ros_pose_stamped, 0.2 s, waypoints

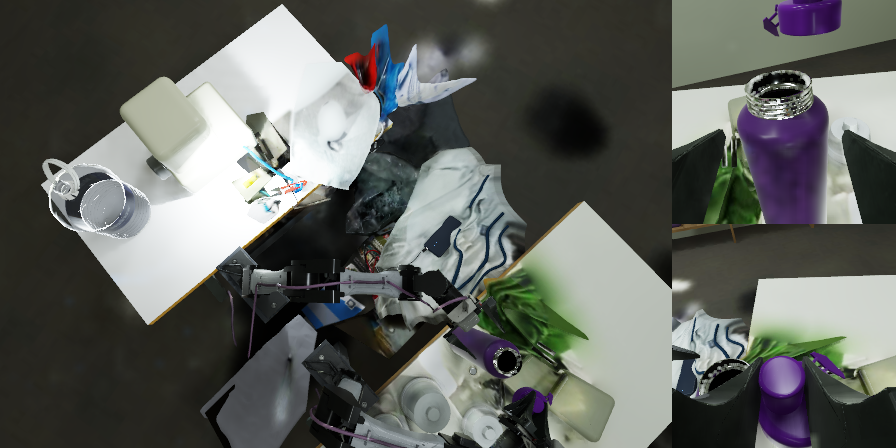R 305 -449 346, 100 -1 -5, -1 -100 -6, 29. L 333 -322 260, -7 -98 20, -99 5 -10, 87. Camera 153 -1 1256, 12 12 -99, 72 -69 0
right_pose: {position: {x: 0.3053, y: -0.4491, z: 0.3458}, orientation: {x: -0.726, y: 0.024, z: -0.688, w: 0.016}}
right_gripper: {position: 0.0287}
left_pose: {position: {x: 0.3327, y: -0.3217, z: 0.2604}, orientation: {x: 0.406, y: -0.485, z: 0.557, w: 0.538}}
left_gripper: {position: 0.0870}

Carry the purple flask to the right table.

right_pose: {position: {x: 0.3190, y: -0.4166, z: 0.3561}, orientation: {x: -0.723, y: -0.050, z: -0.687, w: 0.061}}
right_gripper: {position: 0.0000}
left_pose: {position: {x: 0.3367, y: -0.3081, z: 0.2582}, orientation: {x: 0.419, y: -0.434, z: 0.545, w: 0.583}}
